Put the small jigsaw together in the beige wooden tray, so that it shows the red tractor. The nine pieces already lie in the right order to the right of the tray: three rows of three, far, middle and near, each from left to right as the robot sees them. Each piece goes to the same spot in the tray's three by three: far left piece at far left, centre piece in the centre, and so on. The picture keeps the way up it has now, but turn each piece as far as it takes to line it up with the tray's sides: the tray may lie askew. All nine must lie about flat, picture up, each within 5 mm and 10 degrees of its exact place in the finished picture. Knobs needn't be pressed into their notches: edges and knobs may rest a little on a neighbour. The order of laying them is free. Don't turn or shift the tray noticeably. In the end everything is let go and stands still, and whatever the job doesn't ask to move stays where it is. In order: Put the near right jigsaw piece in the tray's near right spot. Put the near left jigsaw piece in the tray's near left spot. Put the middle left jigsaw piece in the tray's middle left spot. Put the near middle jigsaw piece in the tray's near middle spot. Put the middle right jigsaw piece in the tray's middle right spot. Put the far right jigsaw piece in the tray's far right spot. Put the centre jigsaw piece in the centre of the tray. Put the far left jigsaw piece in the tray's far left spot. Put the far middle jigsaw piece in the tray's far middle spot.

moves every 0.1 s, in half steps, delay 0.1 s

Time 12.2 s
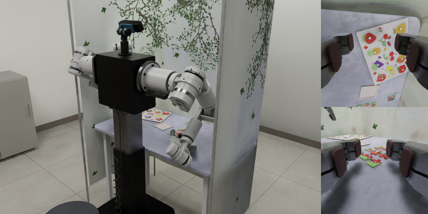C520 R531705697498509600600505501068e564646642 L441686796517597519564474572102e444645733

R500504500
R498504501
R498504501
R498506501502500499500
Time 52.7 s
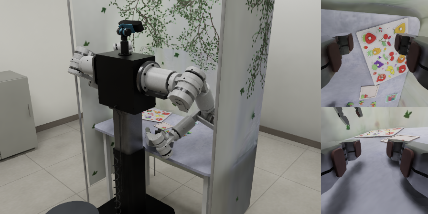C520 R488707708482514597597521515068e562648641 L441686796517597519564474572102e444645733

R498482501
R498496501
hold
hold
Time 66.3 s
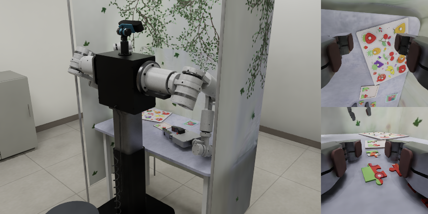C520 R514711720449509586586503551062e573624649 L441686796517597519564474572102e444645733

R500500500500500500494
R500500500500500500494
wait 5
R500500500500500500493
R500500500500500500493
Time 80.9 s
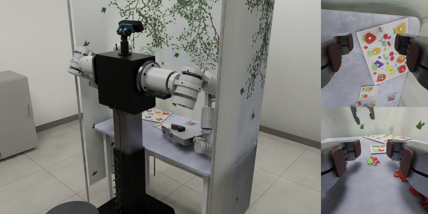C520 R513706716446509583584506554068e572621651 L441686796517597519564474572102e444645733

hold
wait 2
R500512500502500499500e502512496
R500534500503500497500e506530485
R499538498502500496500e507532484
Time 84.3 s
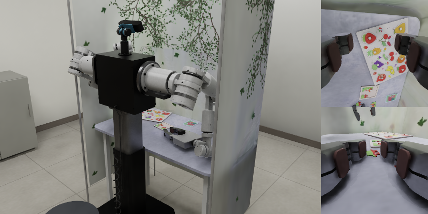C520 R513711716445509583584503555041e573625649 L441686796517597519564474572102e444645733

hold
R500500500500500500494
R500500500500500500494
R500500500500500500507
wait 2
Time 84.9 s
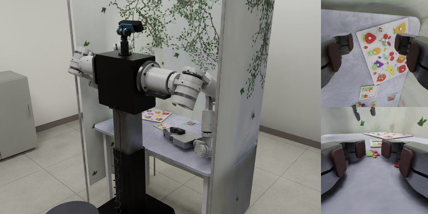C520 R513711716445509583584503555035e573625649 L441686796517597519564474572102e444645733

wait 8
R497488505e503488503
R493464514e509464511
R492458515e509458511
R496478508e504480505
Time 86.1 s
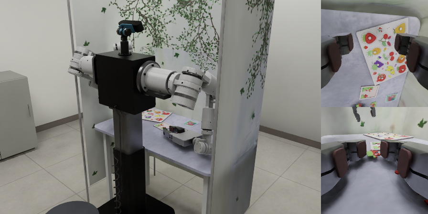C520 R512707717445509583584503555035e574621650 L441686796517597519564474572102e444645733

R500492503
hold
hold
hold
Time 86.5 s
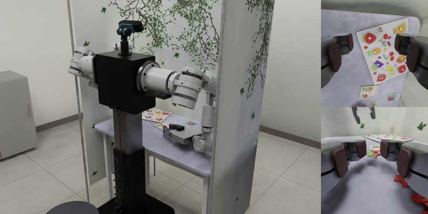C520 R511705717445509583584503555035e575619651 L441686796517597519564474572102e444645733

hold
R493502514500502500500e500504500
R475504545503510500500e494508502
R460504576501518502500e490514503
R452504588498520504500e488512505
R457500579498518504500e490514503
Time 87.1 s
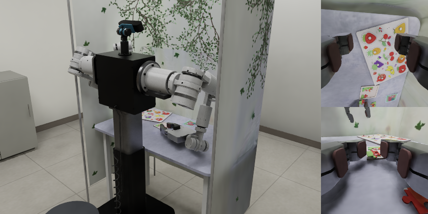C520 R508707726451509587587502549035e574620651 L441686796517597519564474572102e444645733

R469496553498512504500e494510502
R487494522e498504501
R498498504
hold
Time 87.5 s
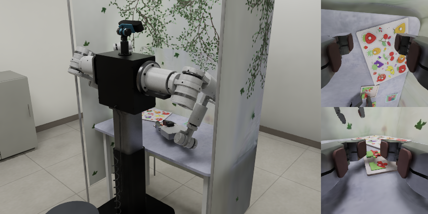C520 R501706738459509591591505540035e573621652 L441686796517597519564474572102e444645733

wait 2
R500504500e505504496
R502510499502498496500e511512491
R503512500e509512489
R503506500e505508493
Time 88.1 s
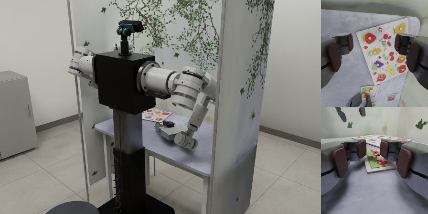C520 R501708738459509591591504541035e574622651 L441686796517597519564474572102e444645733

hold
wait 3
Re502504499
R498502501e505504496
Re506506495
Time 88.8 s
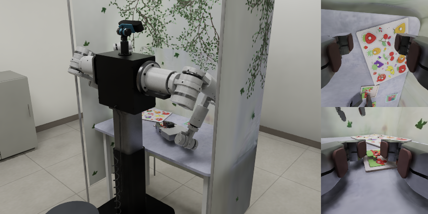C520 R501708738459509591591503541035e574623650 L441686796517597519564474572102e444645733

Re503504497
hold
hold
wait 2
R499500498500500500534
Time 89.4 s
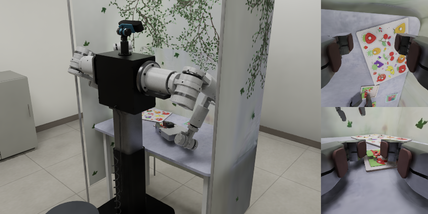C520 R501708738459509591591503541035e575623650 L441686796517597519564474572102e444645733

R499500498500500500534
R500500500500500500510
Re508504494
hold
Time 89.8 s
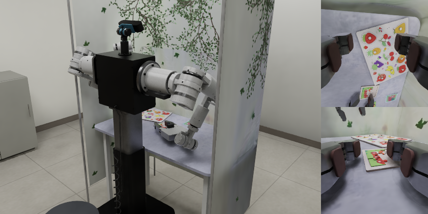C520 R501708738459509591591503541069e575623650 L441686796517597519564474572102e444645733

hold
hold
R502494496e501496502
R509482489e501482507
R511478488e498478510
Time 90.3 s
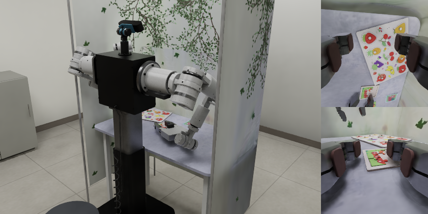C520 R501708737459509591591503541068e576623649 L441686796517597519564474572102e444645733

R506488495e498490504
hold
hold
hold
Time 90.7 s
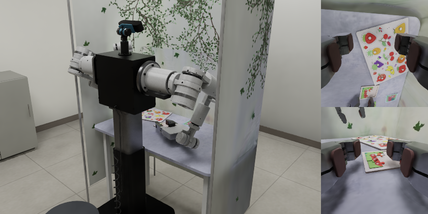C520 R503705736459509591591503541068e576620650 L441686796517597519564474572102e444645733

hold
R503498495500504503500e499508498
R511494482499512508500e493520495
R526492465499522514500e486536493
R541494447497530518500e481548490
R557502428494534518500e476554487
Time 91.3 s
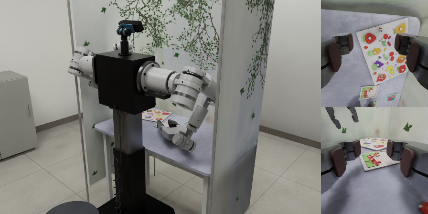C520 R508703731470506595595510529068e574626649 L441686796517597519564474572102e444645733

R566506418490536513500e474554485
R570508412489536509500e475554482
R564510414490532506500e475550482
R551508430491526502500e479540484
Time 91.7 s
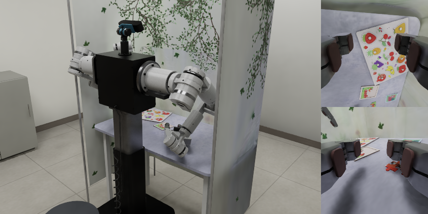C520 R524703714496510599598520501068e569636646 L441686796517597519564474572102e444645733

R528506455494516500500e487526490
R509504482e495510497
hold
hold
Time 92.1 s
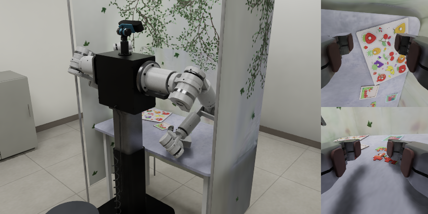C520 R529705706506514599598520491068e566641644 L441686796517597519564474572102e444645733

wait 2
R500508500
R500518500
R500518500
R500514500
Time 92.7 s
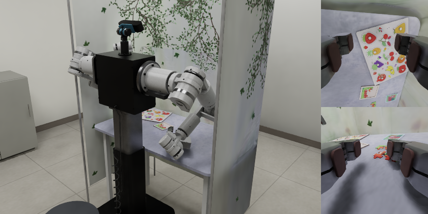C520 R528707706506514599598520492068e566642644 L441686796517597519564474572102e444645733

R500510500
R500510500
R496506493
R492502488
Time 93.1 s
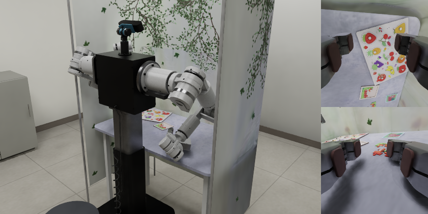C520 R528709706506514599598520491068e566644643 L441686796517597519564474572102e444645733

R494502490
R494502490
R492502488
R492500488
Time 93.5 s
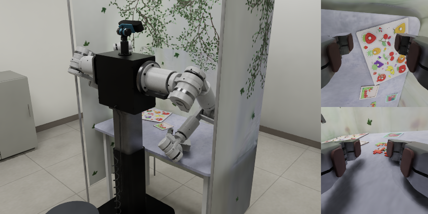C520 R528709704507513599598519491068e565645642 L441686796517597519564474572102e444645733

R494502492
R497494497
R500484500e508492504
R500476500
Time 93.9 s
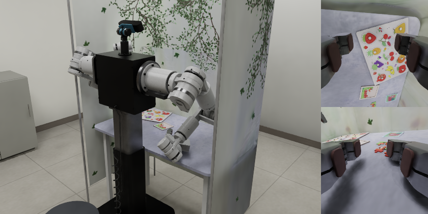C520 R526708702506514599598520491068e564646642 L441686796517597519564474572102e444645733

R500470500
R500480500
R498494501
hold
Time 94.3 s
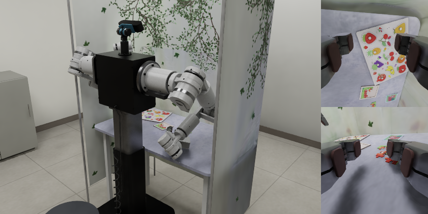C520 R527704702506514599598520491068e565644643 L441686796517597519564474572102e444645733

hold
R524510498504494492500e504494502
R568520497508484475500e508484506
R577518501508482469500e508480506
R538506502504490483500e505490503
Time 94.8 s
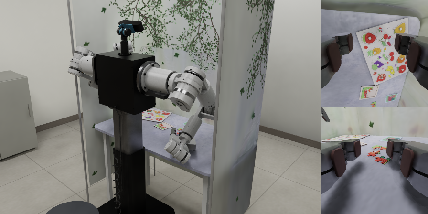C520 R535707702500511599600510499068e565642644 L441686796517597519564474572102e444645733

R508500501
hold
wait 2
R498510501e500506494
R498528501500500497500e504518486
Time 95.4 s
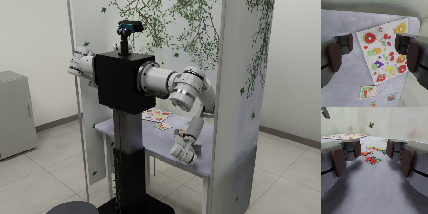C520 R538707702498509600600505501068e566641644 L441686796517597519564474572102e444645733

R502530499e506520482
R502518499e502512490
R502504499
hold
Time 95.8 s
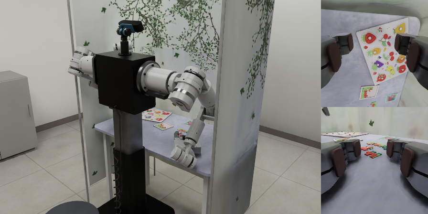C520 R538711702498509600600503502068e567644642 L441686796517597519564474572102e444645733

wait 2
R500502500499500498495
R500502500499500498495
hold
R500500500500500500495
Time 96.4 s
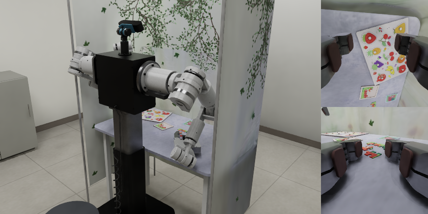C520 R538711703498509600600503501060e567644642 L441686796517597519564474572102e444645733

R498500501500500500491e512502492
R500500500500500500494e514502491
hold
hold
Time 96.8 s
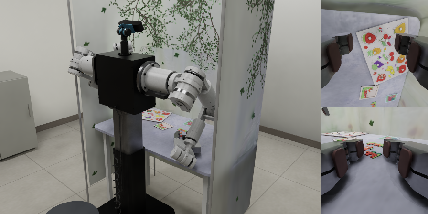C520 R538711703498509600600503501054e568644641 L441686796517597519564474572102e444645733

R498500501500500500489
R498500501500500500490
R498500501500500500505
hold
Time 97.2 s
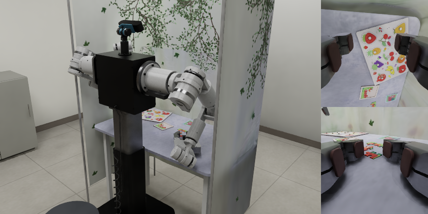C520 R538711703498509600600503501043e568643641 L441686796517597519564474572102e444645733

hold
hold
hold
hold
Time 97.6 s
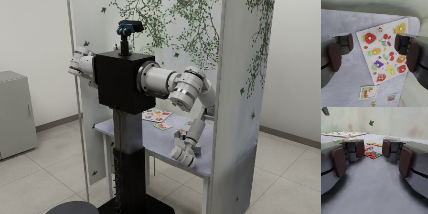C520 R538711703498509600600503501044e568643642 L441686796517597519564474572102e444645733

hold
Re502502499
R500498500e500500500
Re500500500
Re500500500
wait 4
R497482503e505490506
R491450511e513468515
R492444515e516464518
R496472508e508482509
R500494503
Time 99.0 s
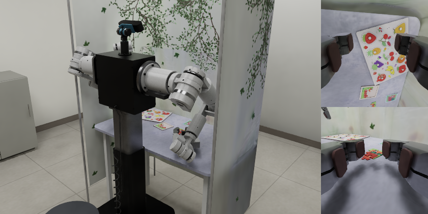C520 R536704704498510599600503501044e570639644 L441686796517597519564474572102e444645733

hold
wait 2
R492500506e499504498
R468508524501502502500e493510498
R442514549e489518496
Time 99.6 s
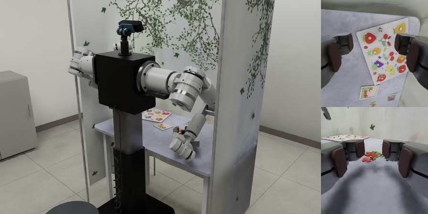C520 R535704706499509600600503501044e570638644 L441686796517597519564474572102e444645733

R423516570503504503500e486522496
R422510587503508503500e484526493
R428504595501510504500e485526492
R440502593500510503500e487526490
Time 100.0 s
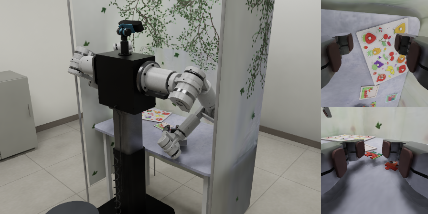C520 R519707721502509600600504497044e568643643 L441686796517597519564474572102e444645733

R459498585498510501500e488522492
R474498569498508501500e492516494
R488498542e496510495
R496500514e499504498
